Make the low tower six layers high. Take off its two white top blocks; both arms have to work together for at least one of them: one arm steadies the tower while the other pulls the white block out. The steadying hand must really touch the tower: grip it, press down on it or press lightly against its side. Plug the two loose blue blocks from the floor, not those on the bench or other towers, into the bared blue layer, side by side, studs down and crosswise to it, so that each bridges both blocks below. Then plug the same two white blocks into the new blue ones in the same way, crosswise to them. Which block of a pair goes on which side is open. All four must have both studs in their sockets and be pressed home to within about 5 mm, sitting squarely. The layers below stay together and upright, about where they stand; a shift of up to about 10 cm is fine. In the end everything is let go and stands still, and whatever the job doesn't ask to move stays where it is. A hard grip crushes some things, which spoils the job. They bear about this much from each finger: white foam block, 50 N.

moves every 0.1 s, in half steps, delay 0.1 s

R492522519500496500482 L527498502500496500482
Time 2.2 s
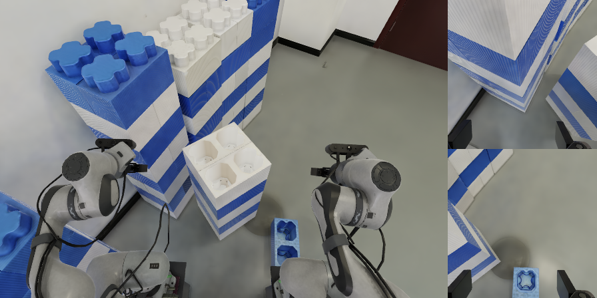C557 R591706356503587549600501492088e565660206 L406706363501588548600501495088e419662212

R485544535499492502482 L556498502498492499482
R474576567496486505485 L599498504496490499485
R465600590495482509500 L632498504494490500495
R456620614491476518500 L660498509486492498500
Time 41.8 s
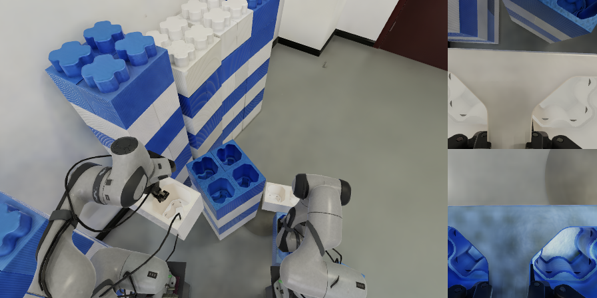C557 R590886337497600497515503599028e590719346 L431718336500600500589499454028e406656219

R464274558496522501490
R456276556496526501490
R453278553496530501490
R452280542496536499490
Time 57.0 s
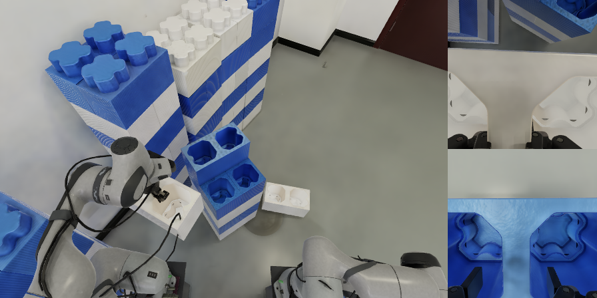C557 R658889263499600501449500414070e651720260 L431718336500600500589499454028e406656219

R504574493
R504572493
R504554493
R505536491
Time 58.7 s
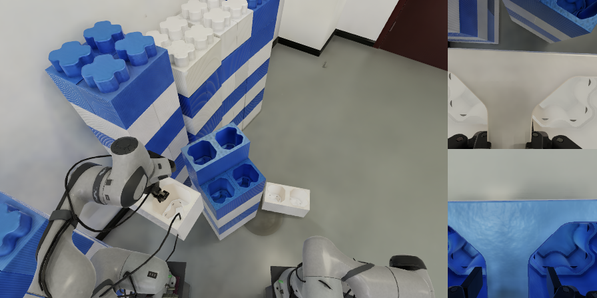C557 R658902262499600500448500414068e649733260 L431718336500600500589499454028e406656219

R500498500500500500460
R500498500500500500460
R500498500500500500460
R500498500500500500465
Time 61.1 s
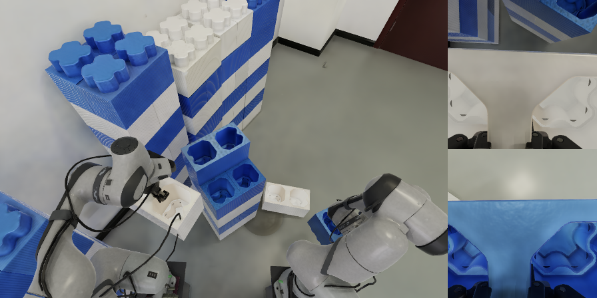C557 R642818324499600500543500410028e608650298 L431718336500600500589499454028e406656219

R401328573501436498490
R399330568502436499490
R395332561503438497490
R394334556503438497490
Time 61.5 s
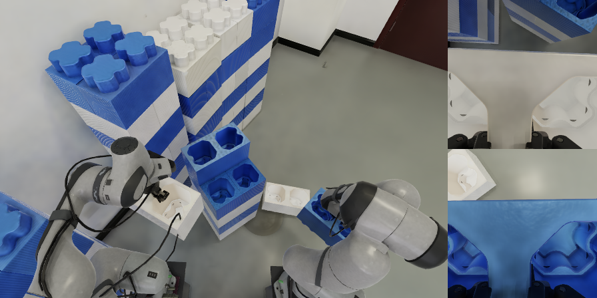C557 R629796337498600499571500430028e586638286 L431718336500600500589499454028e406656219

R389338553503438497490
R385340550503436497490e379492350
R383344545506436495490e394504356
R381346542505438497490
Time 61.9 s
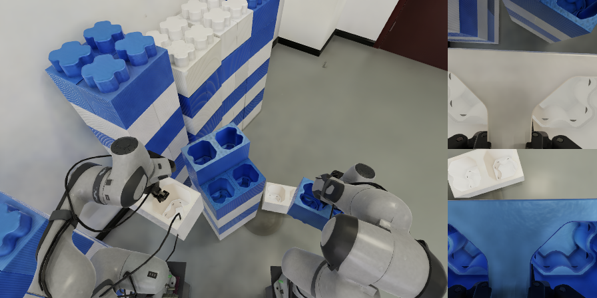C557 R613775347498600498590501456028e570633268 L431718336500600500589499454028e406656219

R378348539505440497490
R373350536504442499490
R368356532504442499490
R360360528506444500490
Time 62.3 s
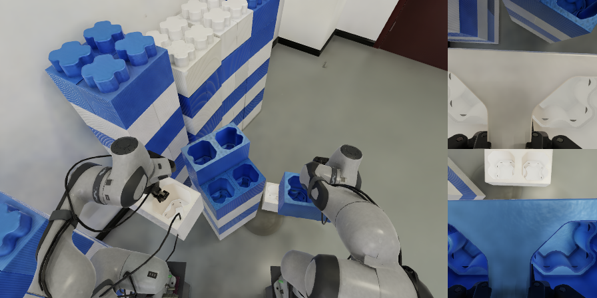C557 R595754353500600498599500487028e561635252 L431718336500600500589499454028e406656219

R354372528504446501490
R348380526504450501490
R340396532504454501490
R335410537502458501490
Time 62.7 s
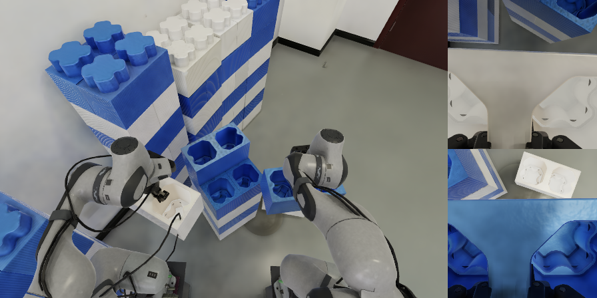C557 R574737357500600499599500514028e559638243 L431718336500600500589499454028e406656219

R330426546502464501490
R328440552499468502490
R326454561499472502490
R322464566497474503490
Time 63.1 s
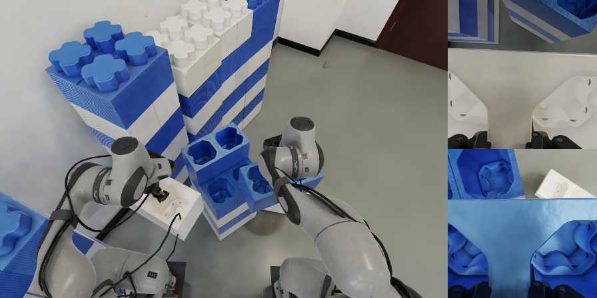C557 R549726362501600501594498535028e560637244 L431718336500600500589499454028e406656219

R321476568497478503490
R321484568495480503490
R340504563495482503490
R359522561498484501490
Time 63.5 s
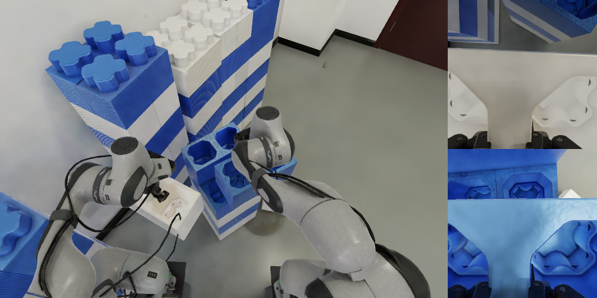C557 R524724369500600501587499549028e560635256 L431718336500600500589499454028e406656219

R402544550498490499490
R433560543
R461560532
R478552525
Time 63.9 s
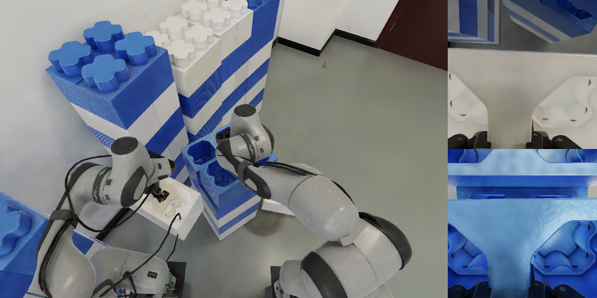C557 R510731374500600498583502555028e560634269 L431718336500600500589499454028e406656219

R486530519506504500490
R490512514507504498490
R493500510509504497490
R493494508509504497490
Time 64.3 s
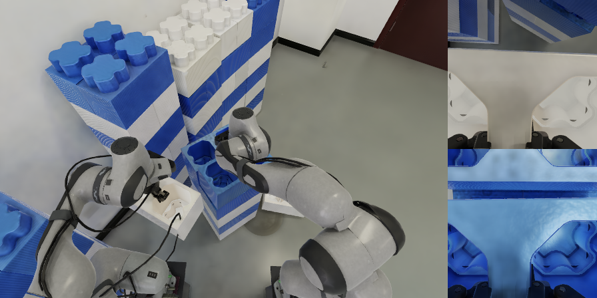C557 R508737376499600496583503556028e560634275 L431718336500600500589499454028e406656219

R493492508509504497490
R494494507509504497490
R494494505507504498490
R498496501
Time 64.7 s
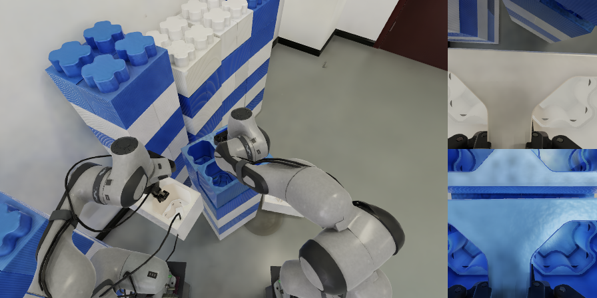C557 R508736377499600499584501555028e560634275 L431718336500600500589499454028e406656219

R502496499
R504498499
R504498499
hold
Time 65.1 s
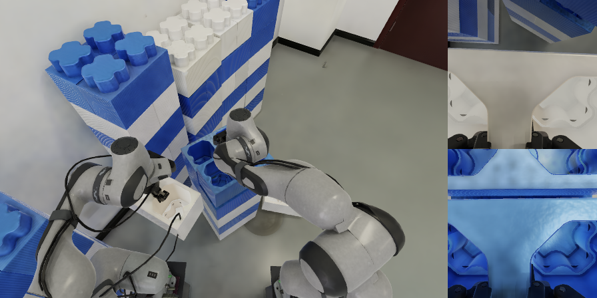C557 R507736377500600500584500554028e560634274 L431718336500600500589499454028e406656219

hold
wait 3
R494500513498500499490
R486500527496502499490
R486502527
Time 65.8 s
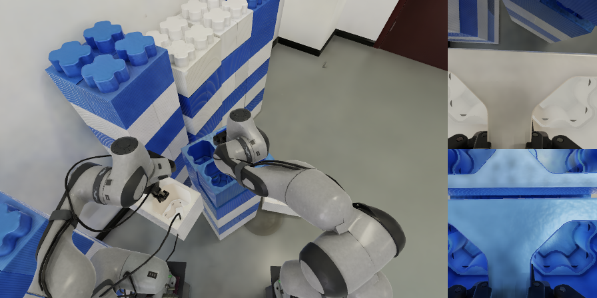C557 R508736377500600501584499554028e560634274 L431718336500600500589499454028e406656219

R483504522
R485510514
R488516507
R490520505
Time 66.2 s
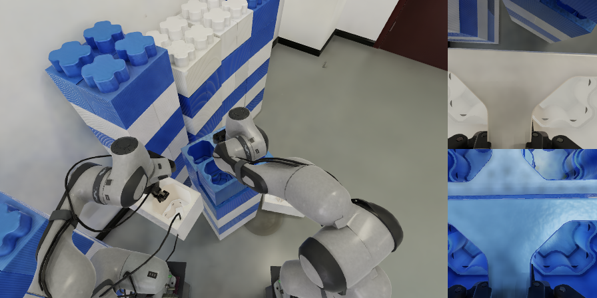C557 R507736379501600500585499553028e560634276 L431718336500600500589499454028e406656219

R491524503
R491528503
R491530503
R491532503
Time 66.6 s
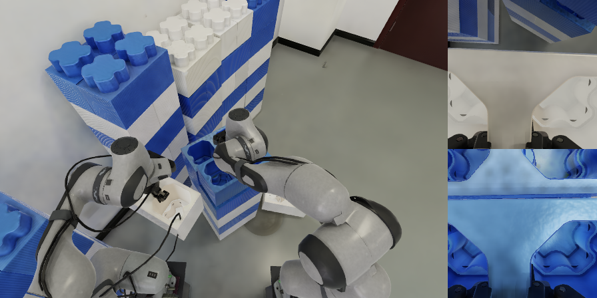C557 R507739379501600500585500553028e560634278 L431718336500600500589499454028e406656219

R491532503
R494538500
R494544498
R494548498
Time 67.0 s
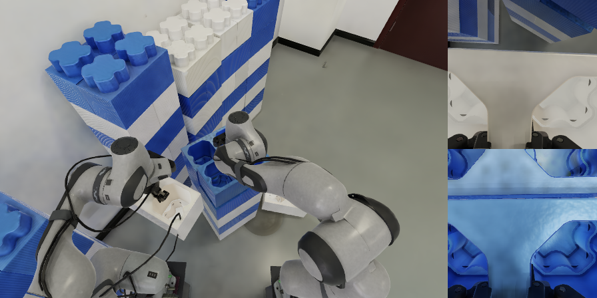C557 R507743379501600500585500553028e560635279 L431718336500600500589499454028e406656219

R494552498
R494548500
R493546502
R493532502
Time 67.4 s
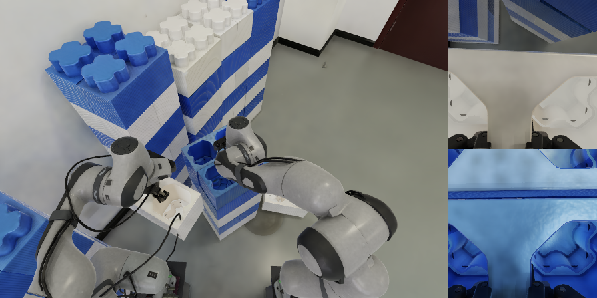C557 R507749378501600500585500553028e560635281 L431718336500600500589499454028e406656219

R493522502
R491512502
R491510502
R493510502
R493510502
R493510502
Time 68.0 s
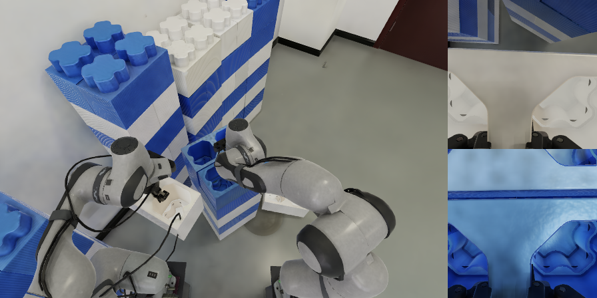C557 R507751378501600499585500553028e560635283 L431718336500600500589499454028e406656219

R493510502
R493508502
R495508503
R495508503
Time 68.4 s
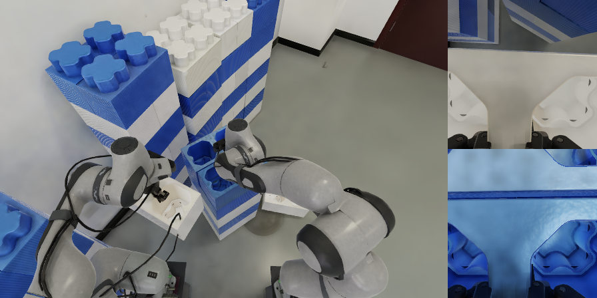C557 R507751379501600500585499553028e560635283 L431718336500600500589499454028e406656219

R496508501
R496504501499500502540
R496498501499500502540
R496466501499500502540
R498432499498500501533
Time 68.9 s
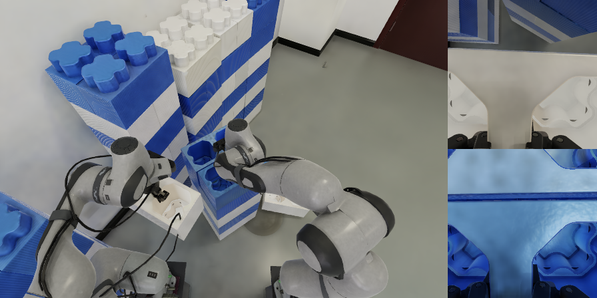C557 R507751379501600500585499553042e560635283 L431718336500600500589499454028e406656219

R508388502498502501523
R521354500496502501513
R566358515496508501500
R606376529495510503500
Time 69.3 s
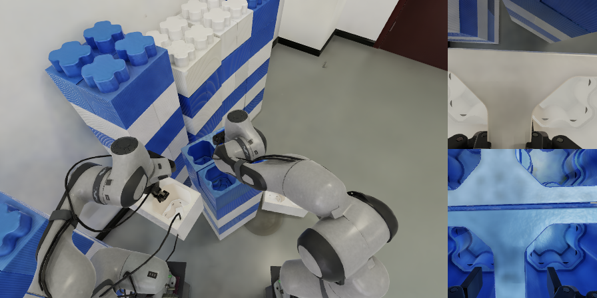C557 R508739382502600501586498551070e560635280 L431718336500600500589499454028e406656219

R641416544494514505500
R658448551494516507500
R661476554492516506500
R657492555492516506500
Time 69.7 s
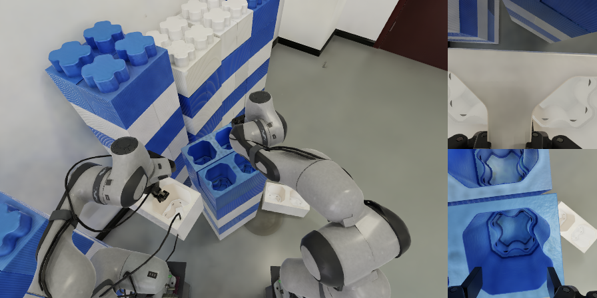C557 R529727391503600503591496542070e562634277 L431718336500600500589499454028e406656219

R651512555492516506500
R648530556493516504500
R633566552494514505500
R619596550497514503500
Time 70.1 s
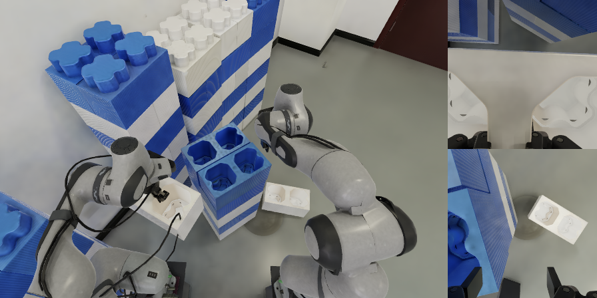C557 R554729399502600501595498531070e566635282 L431718336500600500589499454028e406656219

R597628539497514503500
R582650526497514503500
R569662514497516503500
R560666507499518502500
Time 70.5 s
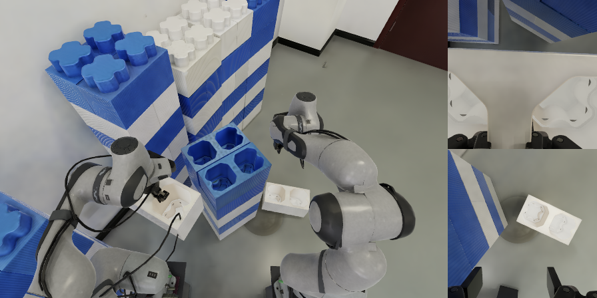C557 R569748406500600500598500522070e572638294 L431718336500600500589499454028e406656219

R556668502500518500500
R554668501500518500500
R552668499498518499500 L517480505500508500490
R554670501498520499500 L535458510500516500490
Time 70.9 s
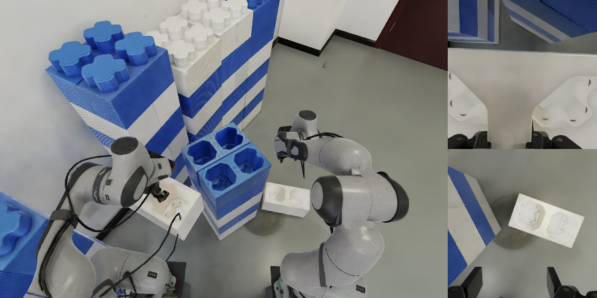C557 R578774407500600500599500513070e577644306 L431718336500600500589500454028e406656219

R554670501500520500500 L557428525500528500490
R553672503500520500500 L577406537498538499490
R553674505498518499500 L593392561496544501490
R554674508498518499500 L604384579494548500490
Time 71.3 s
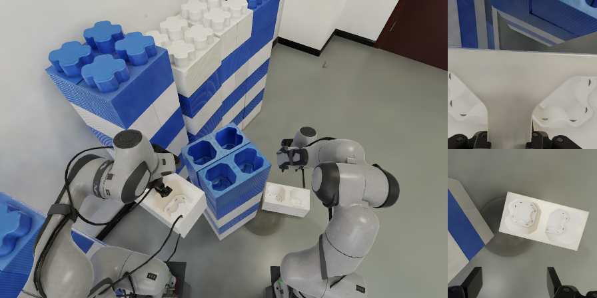C557 R585800406499600500600501502070e583654320 L437708339499600503583502444028e405653223

R554674514499518498500e513618598 L614394602492546500490
R555678518499518498500e510628595 L621406619490542499490
R555680518499518498500 L628430633488536499490
R552680522499520498500 L631450643488532499490
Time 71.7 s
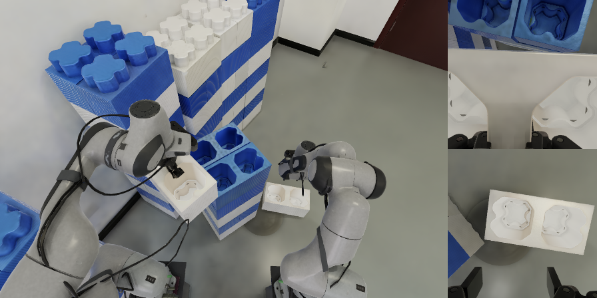C557 R592826405499600500600501493070e587670333 L451692352499600505570504428028e406642239

R552682522501520498500 L630472645488528499490
R552684522501520498500 L629486644490524499490
R548676522501516498500 L617508633490520497490
R543668523501514498500 L606522621493518496490
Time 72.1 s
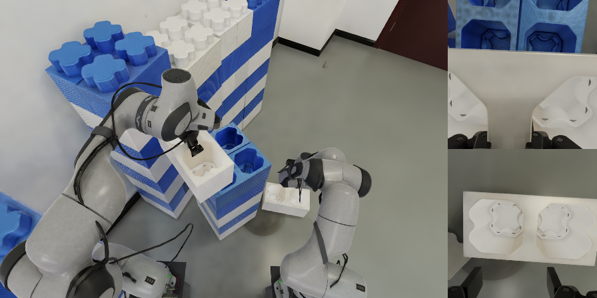C557 R597852405499600500599501484070e590691342 L467688371498600502560503420028e415634262

R535648523501510496500 L579542592495514496490
R531632524501508496500 L559554569499510496490
R525610522501506496500 L538554542501508496490
R521592521 L524548524504506495490
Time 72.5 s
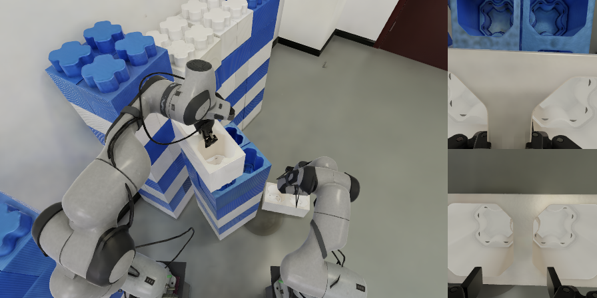C557 R600874405499600499598501480070e592711345 L477695383498600498556500417028e422633278

R519560520 L515530513504506495490
R518534518 L510516507506504495490
R518514516 L509508505506504495490
R517502513 L509504505506504495490
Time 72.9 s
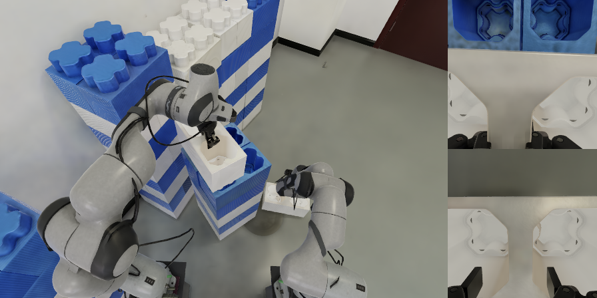C557 R601883406499600500598501479070e592721345 L479699384498600498556499417028e423634281

R514498508 L507504504504504495490
R512500503 L507504504504504495490
R507502498 L506504502503504497490
R502502494 L505504497
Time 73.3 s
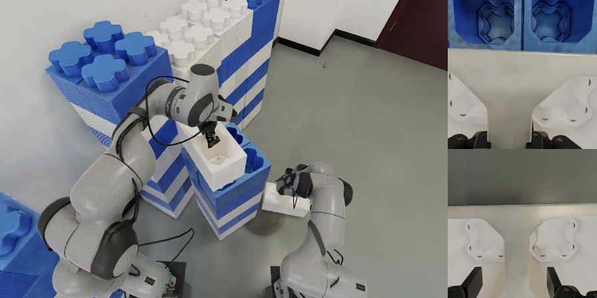C557 R602883408500600501597500477070e591722346 L479699385499600499555500416028e423633281

R502502494 L504502495
R502500494 L502500494
R501500496 L501498496
hold
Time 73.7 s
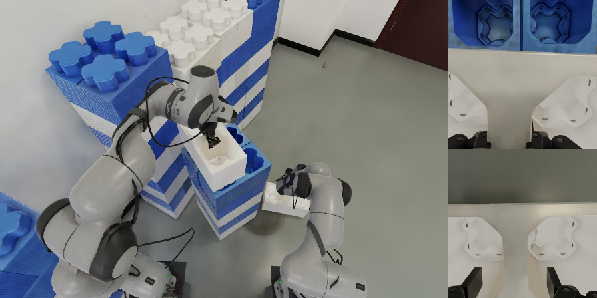C557 R603883408501600500598499478070e590722346 L480700385499600500554500416028e423633280

hold
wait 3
L498484501
L496470501500496500490
L494476498500492500490
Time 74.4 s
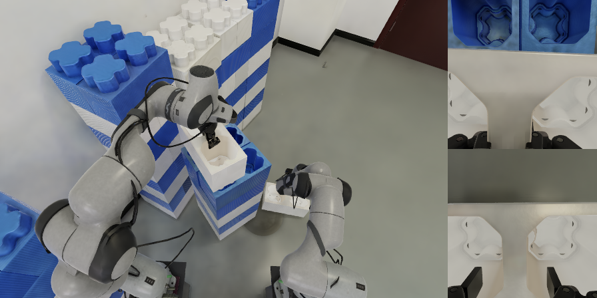C557 R603883408501600500598499479070e590722346 L480699385500600500554500416028e422633279

L492484498498488499490
L491502495498488501490
L491514495496490501490
L493516496496492501490
